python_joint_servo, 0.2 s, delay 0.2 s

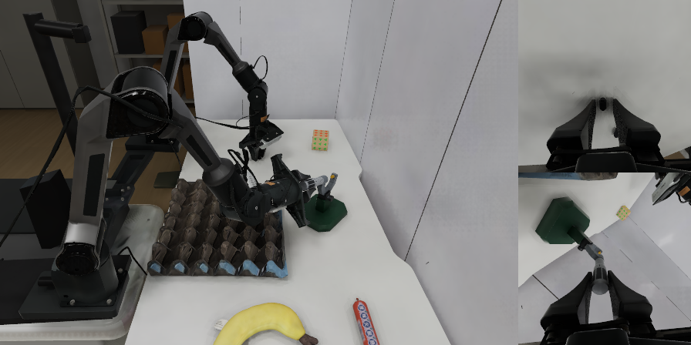R joints 10 110 -44 -44 -51 -116, 418 -98 149, 66 69 -30, -34 64 69, 24. L joints -7 112 -56 1 37 33, 315 260 16, -1 0 -100, -67 -74 1, 27. Camera 285 -711 598, 3 83 -56, 100 -3 0
right.servo_j([0.180, 1.923, -0.772, -0.765, -0.895, -2.020])
right.gripper.move(0.024)
left.servo_j([-0.123, 1.949, -0.975, 0.014, 0.644, 0.579])
left.gripper.move(0.027)

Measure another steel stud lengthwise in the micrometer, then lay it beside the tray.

right.gripper.move(0.017)
left.servo_j([-0.122, 1.958, -0.973, 0.013, 0.631, 0.581])
